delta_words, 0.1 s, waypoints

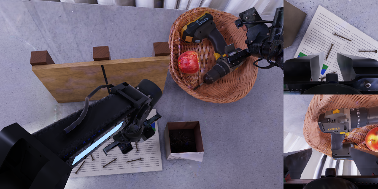R 309 581 430, -9 77 63, -91 19 -37, 83. L -9 666 154, 7 99 -11, -82 -1 -57, 26. Camera 709, 1 91 42, 100 -1 0

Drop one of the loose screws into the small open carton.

R right 0 tipaway 0 open 1 L down 13 away 4 tipaway 0 open 1
